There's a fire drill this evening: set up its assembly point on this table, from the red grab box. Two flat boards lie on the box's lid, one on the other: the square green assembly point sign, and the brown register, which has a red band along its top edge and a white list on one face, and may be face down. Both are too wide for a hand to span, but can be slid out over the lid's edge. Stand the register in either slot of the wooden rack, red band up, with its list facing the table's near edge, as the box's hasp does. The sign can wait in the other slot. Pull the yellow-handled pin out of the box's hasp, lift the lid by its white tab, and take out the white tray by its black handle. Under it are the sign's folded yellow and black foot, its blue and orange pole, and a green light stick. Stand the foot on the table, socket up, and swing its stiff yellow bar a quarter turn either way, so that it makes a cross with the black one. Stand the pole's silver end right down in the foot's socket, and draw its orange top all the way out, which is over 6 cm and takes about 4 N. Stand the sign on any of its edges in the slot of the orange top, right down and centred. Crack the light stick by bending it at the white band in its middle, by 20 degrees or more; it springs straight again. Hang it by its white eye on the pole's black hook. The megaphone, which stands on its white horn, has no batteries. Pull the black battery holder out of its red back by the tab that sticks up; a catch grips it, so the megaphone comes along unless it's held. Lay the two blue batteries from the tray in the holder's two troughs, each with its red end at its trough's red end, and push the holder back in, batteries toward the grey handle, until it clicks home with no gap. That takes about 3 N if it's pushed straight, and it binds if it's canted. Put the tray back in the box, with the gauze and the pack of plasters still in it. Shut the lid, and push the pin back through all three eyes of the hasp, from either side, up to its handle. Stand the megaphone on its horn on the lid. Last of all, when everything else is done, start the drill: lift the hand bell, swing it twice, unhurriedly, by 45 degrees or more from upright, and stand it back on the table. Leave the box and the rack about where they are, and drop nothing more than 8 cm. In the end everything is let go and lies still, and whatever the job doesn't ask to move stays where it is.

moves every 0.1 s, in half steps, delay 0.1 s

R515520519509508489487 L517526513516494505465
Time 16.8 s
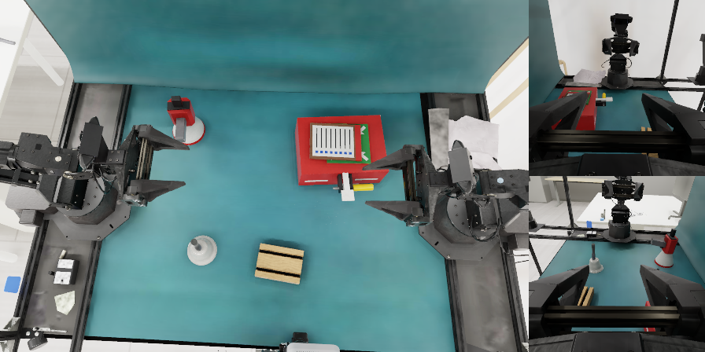C570 R550673312400509502502497600064 L464666319600495496496498400063

R531540538521514480487 L532552528533488510465
R551562569530524464492 L560576548555480514479
R564578588535532449500 L577584567569476515500
R567582594530532436500 L583596574576476519500
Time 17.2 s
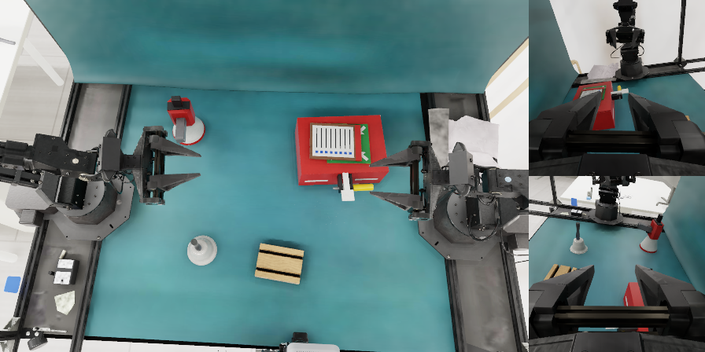C570 R558682321405526516510479597050 L473678325600503504503529404029

R565580594525530430500 L584598576578478521500
R562568586511526429500 L585592574579482518500
R558560580503524428500 L586592576581484516500
R553556572489520427500 L584590576581484512500
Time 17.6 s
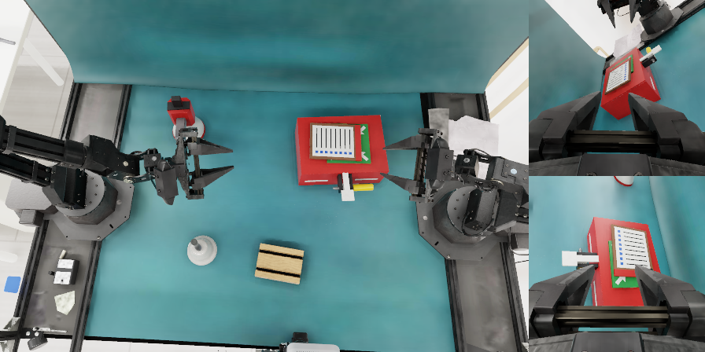C570 R570698336430563534511462592050 L487698336598512517502575433029

R551554567483514425500 L584588578581484508500
R549550567471514428500 L581584574583486506500
R547546565465512432500 L580582577582484502500
R547546563457510437500 L577554567562488498500
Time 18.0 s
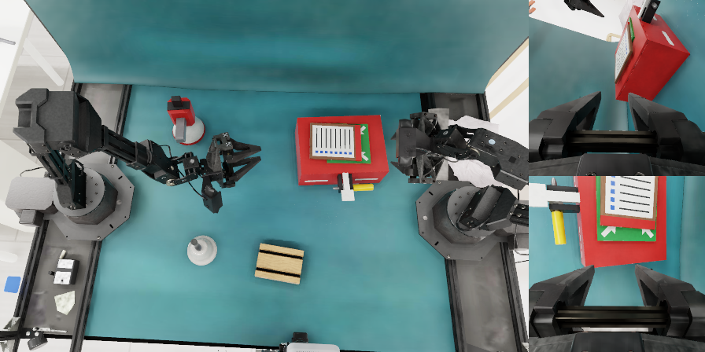C570 R579709347469592525501474597050 L502716348596508529497598482029

R546546561452508439500 L576524555540490493500
R517542545461506457500 L557498540520494493500
R486540531470504472500 L538488527508496495500
R471524516487500487500 L519484519
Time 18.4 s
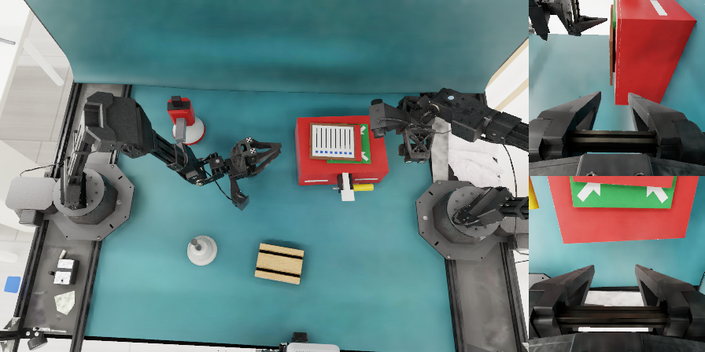C570 R584718354499600500501500600050 L513722354595502532498600499029

R467508512 L509480513
R476494508 L503480512
R486490507 L503478512
R492490507 L503478512500498494500
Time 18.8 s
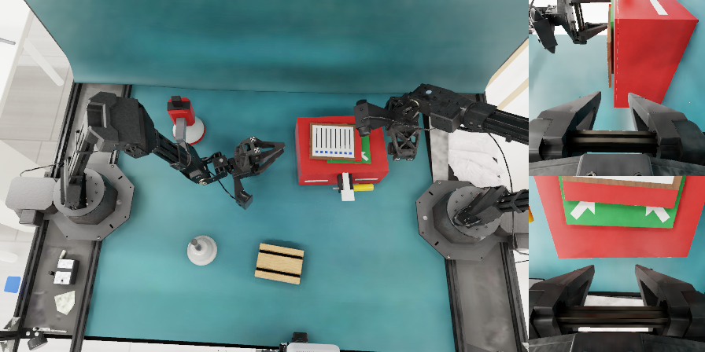C570 R581720355502600497500503600050 L514723354595503532497600499029

R492490507 L503478512500498494500
R492490507 L501480510
R492488507504502504500 L501480508
R496490504 L502482504
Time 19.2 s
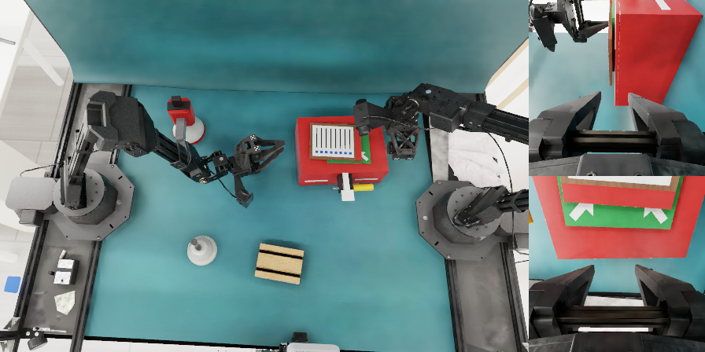C570 R580720355502600498500502600050 L514722355594502533498600499029

R496492502 L502486500
R498494500 L502494500
hold
hold
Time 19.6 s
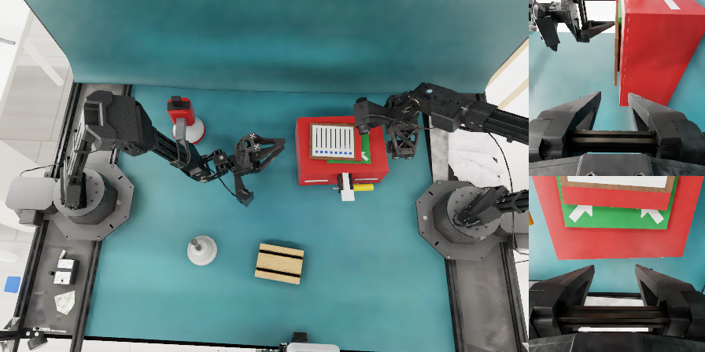C570 R580719356501600499501501600050 L514720355594501533500600499029

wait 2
R488506501
R476514502
R470520502
R468520502500500502500
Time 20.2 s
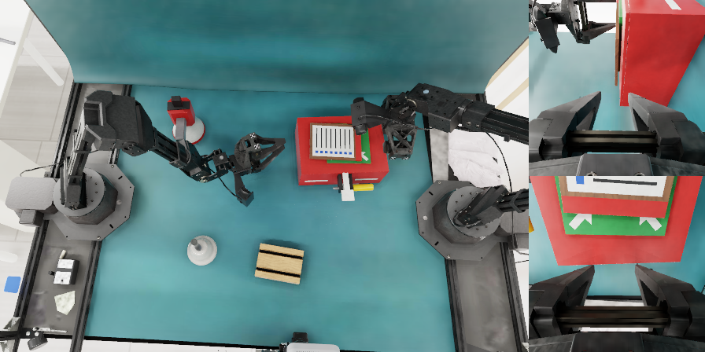C570 R577721356500600499501501600050 L514720355594500533500600499029

R466516500
R464508501
R464504499
R466504498498500498500
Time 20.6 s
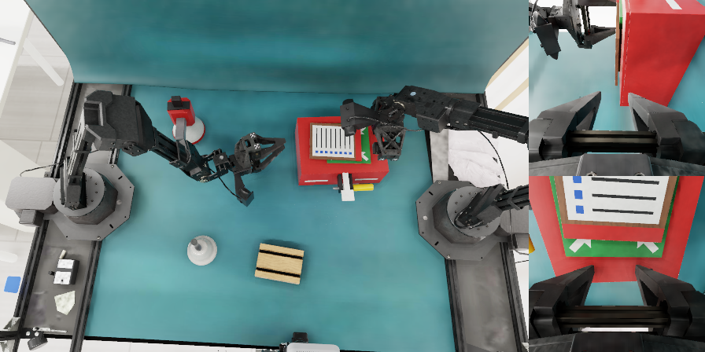C570 R571722356499600500501500600050 L514720355594500533500600499029

R464504499
R464504499
R464502499
R464502499
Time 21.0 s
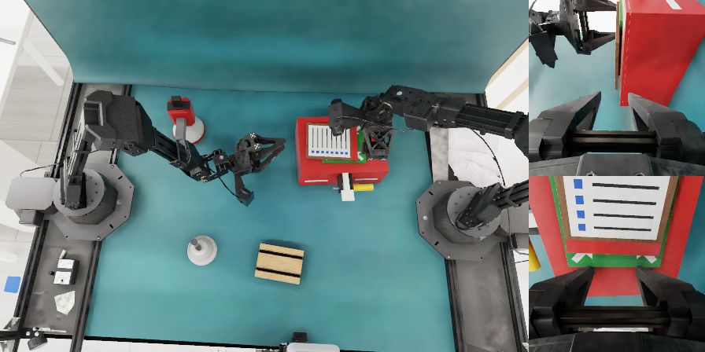C570 R564722356500600500501500600050 L514720355594500533500600499029

R466504498
R464504499
R464502499
R462502499
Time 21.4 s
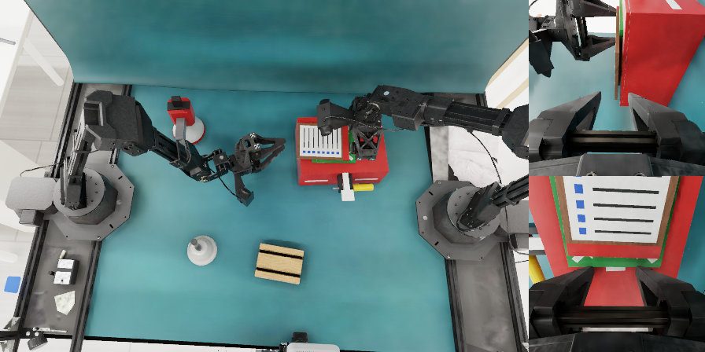C570 R557722356500600500501500600050 L514720355594500533500600499029

R470502500
R480502499
R490500501
R494502500
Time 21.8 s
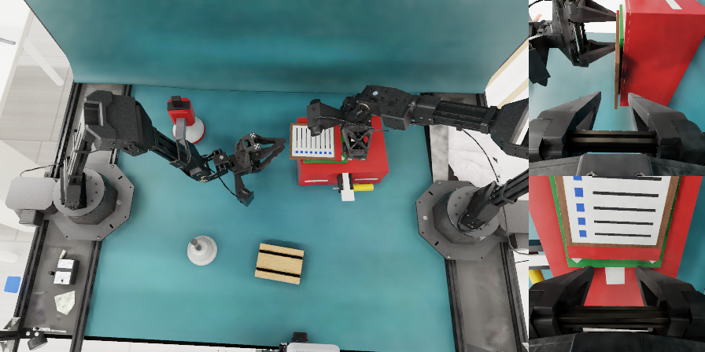C570 R554722356500600500501500600050 L514720355594500533500600499029

hold
hold
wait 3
L521502507
L543500517
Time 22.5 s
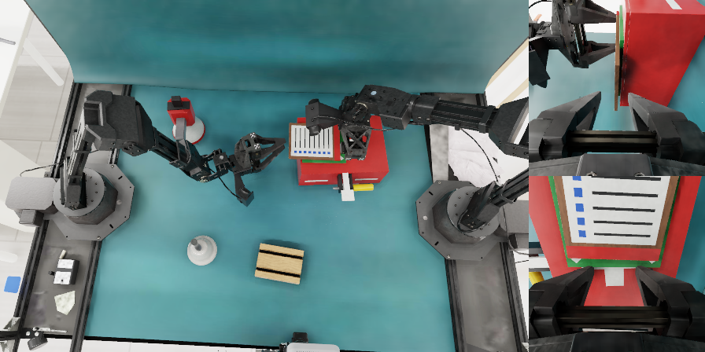C570 R553722357500600500501500600050 L515719356594500533500600499029

L545504519
L533510518
L517512511
L506512506
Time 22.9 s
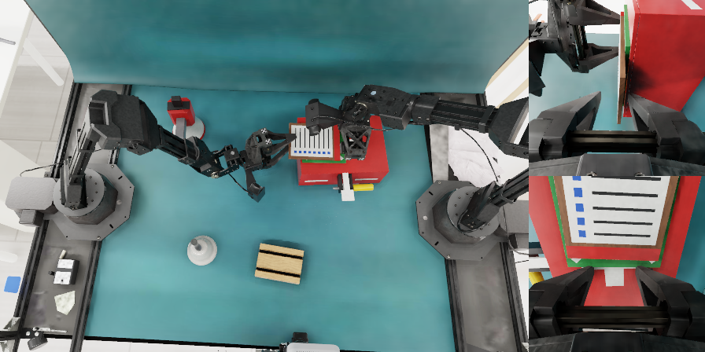C570 R553722357500600500501500600050 L521719358594499533501600499029

L502510502
L502510500
L500510502502500502471
L500510500502500502471
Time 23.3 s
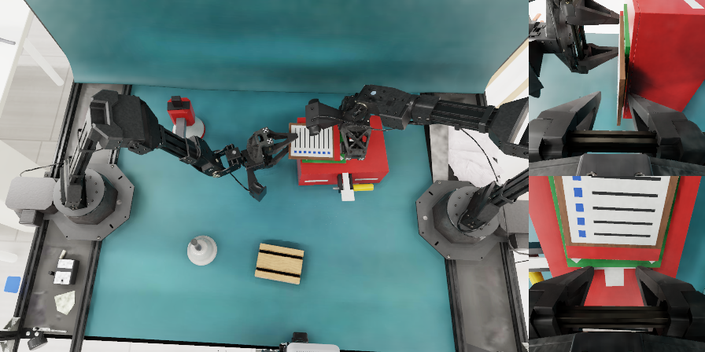C570 R553722357500600500501500600050 L522719358594500533501600499015

L498506502502500500486
hold
hold
hold
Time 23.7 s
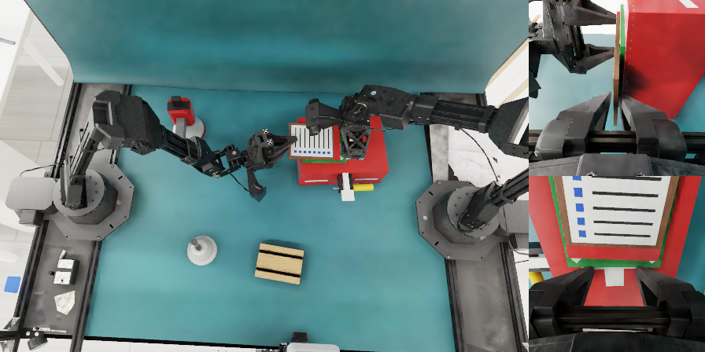C570 R553722357500600499501501600050 L522720358595499533501600500004

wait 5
L486470495
L473440488
L443420454500512500497
L422420421498522500497
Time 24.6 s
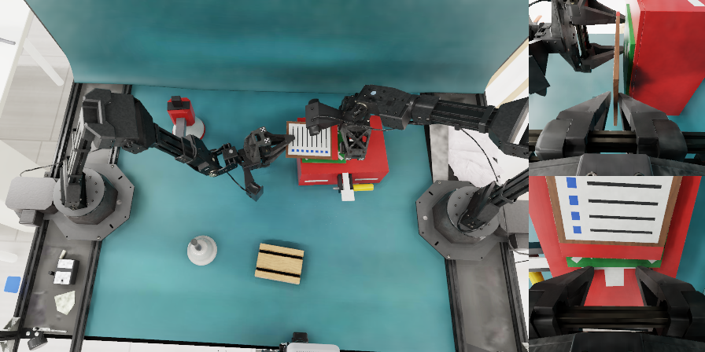C570 R553722357500600499501501600050 L517713357595500532500600501004

R490500499 L412428396498530500497
R480500497 L408436386498534500497
R472500498 L414448396498532500497
R470500498 L422456411500528500497
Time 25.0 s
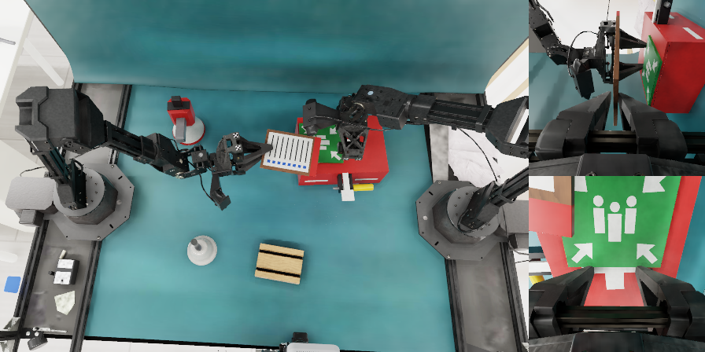C570 R551722356501600499501501600050 L502701341599499515501600500004

R470500500 L445474434500520500497
R470500500 L464486450498516500497
R476500502 L482500469496510502497
R482500501 L491502481498506502497
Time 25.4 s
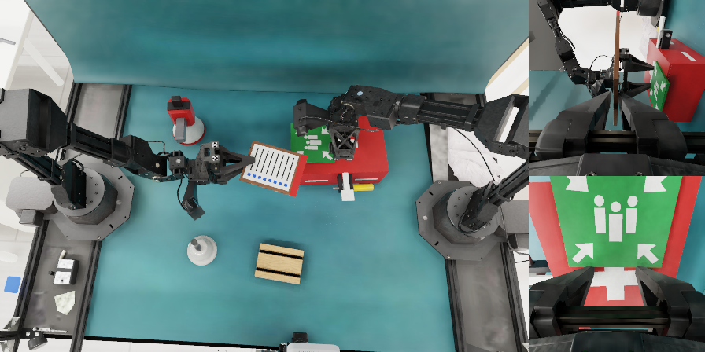C570 R546722356501600499501501600050 L495696333600498506502600501004

R488500503 L495506486
R494500502 L495508488
R504464502502502502500 L495508490
R510428501504504506500 L495508490
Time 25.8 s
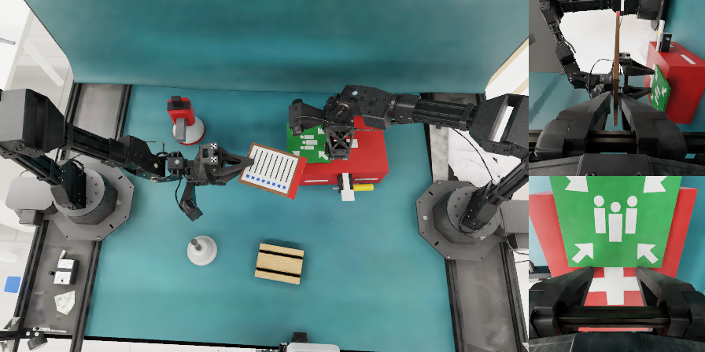C570 R544722356501600499501501600050 L495697333600498505502600501004

R503426486514520527484 L497504492
R494438476523538548484 L498502494
R491460465522546563491
R489472463519546567500
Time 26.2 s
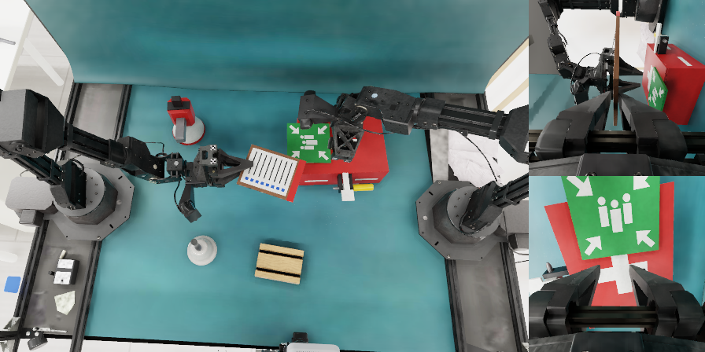C570 R543713352480597510522494597035 L495697331600499504501600500004

R489476465509544570500
R488476467503540570500
R488476467495538573500
R487478463487534573500
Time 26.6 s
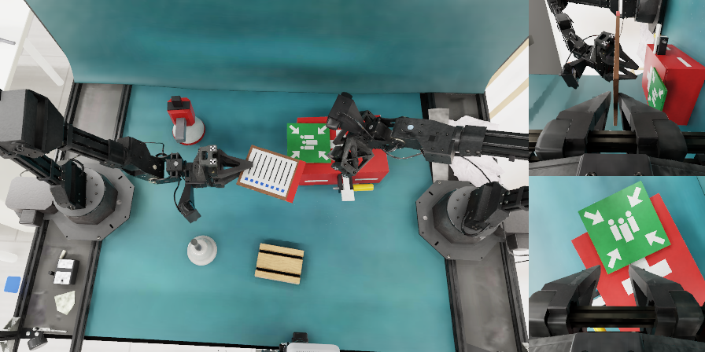C570 R541709345446581523550509586035 L495697331600499504501600500004

R489480463479530572500
R489480463473528570500
R489484463465526567500
R489492463458522563500
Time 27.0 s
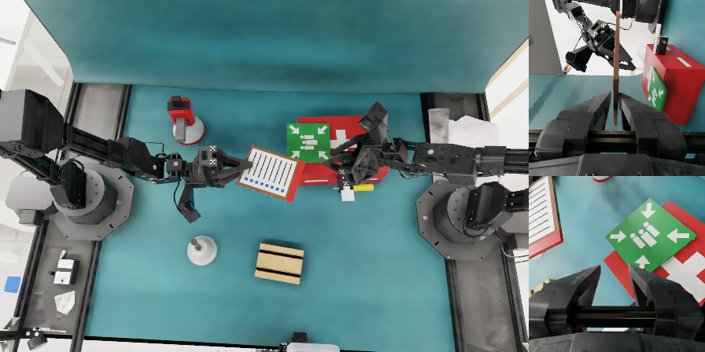C570 R538706338421555526555547569035 L494697331600499504501600500004

R489488459456512561500
R489486457454506559500
R491484455450502556500
R491484457446498554500
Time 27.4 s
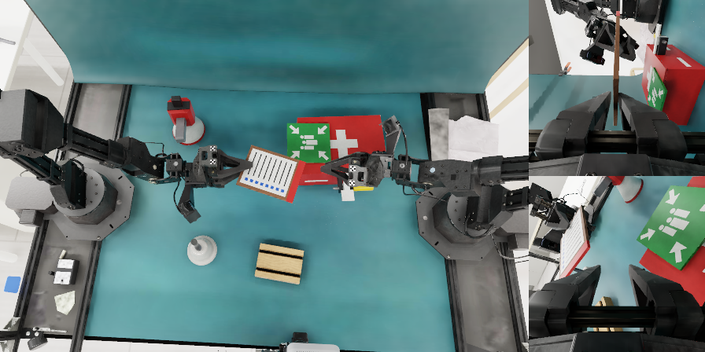C570 R535702331406529520535584542035 L494697331600499504501600500004

R491486457441494550500
R493486456439490546500
R472486466452490535500
R452484477468492528500
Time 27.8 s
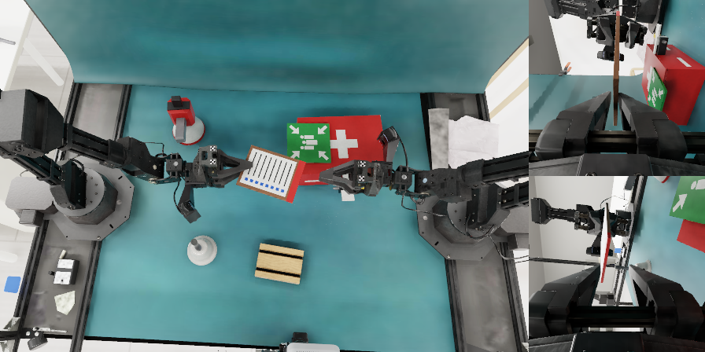C570 R532699324401506511507600507035 L494697331600499504501600500004

R453488489487494517500
R462490501497498508500
R480494503
R492494505
